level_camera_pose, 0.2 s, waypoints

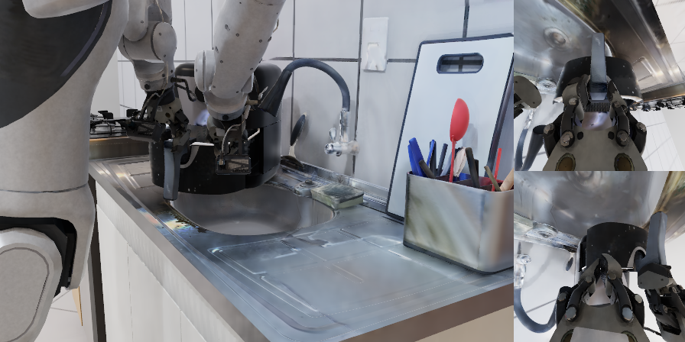R -66 202 1078, -3 75 66, -100 0 -5, 0. L -193 190 1113, 11 93 34, -92 -3 39, 31. Camera 320, 0 22 98, 100 0 0
R483551519497575566400500495000 L452548528511593534408497539031

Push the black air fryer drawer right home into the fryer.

R482556517495574567400500493000 L454544532512593534407499538000
